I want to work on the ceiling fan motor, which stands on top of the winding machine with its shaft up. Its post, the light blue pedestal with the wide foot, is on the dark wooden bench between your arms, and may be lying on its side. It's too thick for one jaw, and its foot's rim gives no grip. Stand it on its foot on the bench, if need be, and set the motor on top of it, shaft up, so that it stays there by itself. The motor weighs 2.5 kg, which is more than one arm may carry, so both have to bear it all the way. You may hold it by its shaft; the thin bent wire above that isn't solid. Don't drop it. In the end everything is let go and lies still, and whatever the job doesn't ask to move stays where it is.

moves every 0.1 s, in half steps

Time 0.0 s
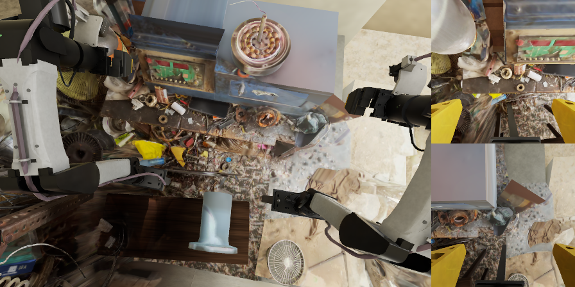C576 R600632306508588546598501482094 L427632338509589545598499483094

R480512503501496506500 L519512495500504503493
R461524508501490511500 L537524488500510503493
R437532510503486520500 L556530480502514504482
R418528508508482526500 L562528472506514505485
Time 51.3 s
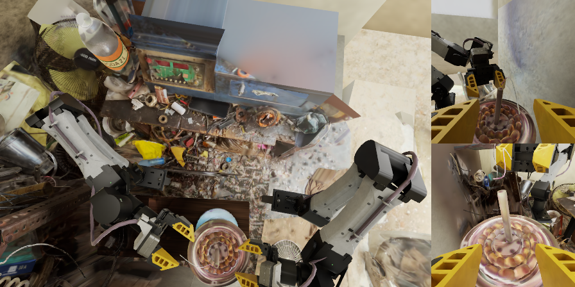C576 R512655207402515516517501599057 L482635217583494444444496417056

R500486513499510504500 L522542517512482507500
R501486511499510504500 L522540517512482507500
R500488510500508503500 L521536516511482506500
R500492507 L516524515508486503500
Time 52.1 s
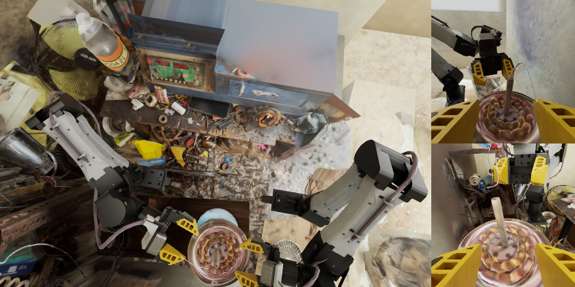C576 R512653208403513521521502598057 L485641219587500451451499413056

hold
hold
hold
hold
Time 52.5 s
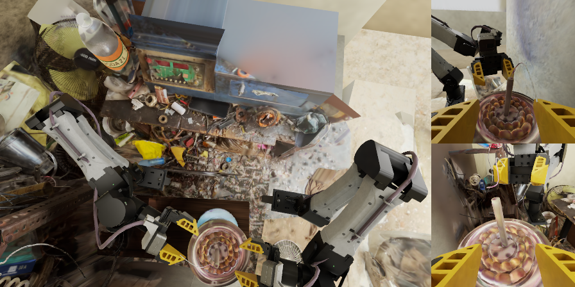C576 R512653208403513521521502598057 L485641219587500451451499413056

hold
hold
hold
hold
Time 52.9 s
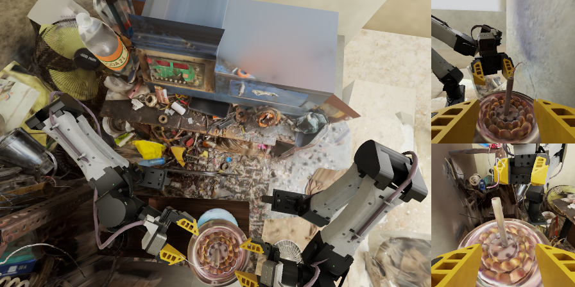C576 R513653208403513521521501598057 L485641219587500451451499413056

hold
hold
hold
hold
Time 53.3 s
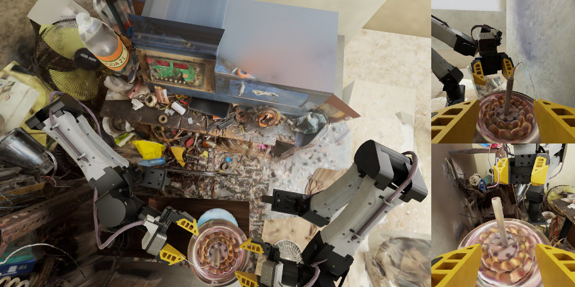C576 R513653208403513521521501598057 L485641219587500451451499413056

done
